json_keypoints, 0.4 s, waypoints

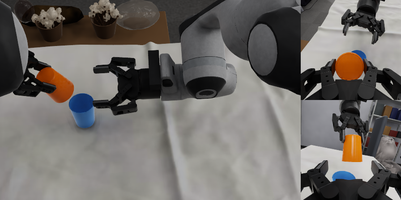R 566 135 133, 4 100 -4, 98 -3 20, 85. L 570 247 171, 19 -70 -68, -97 -22 -5, 52. Camera -119 57 946, 61 -5 -79, -8 -100 0
{"right": {"points": [560.6, 15.0, 138.0, 514.3, 136.4, 122.4, 616.9, 133.1, 143.6]}, "left": {"points": [546.6, 331.5, 252.5, 534.6, 238.9, 168.9, 605.0, 255.0, 172.3]}}

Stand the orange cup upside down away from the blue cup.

{"right": {"points": [545.1, -87.8, 141.8, 497.8, 30.6, 111.7, 602.4, 27.6, 118.2]}, "left": {"points": [600.9, 343.5, 233.0, 596.4, 290.5, 124.3, 627.7, 297.3, 124.4]}}
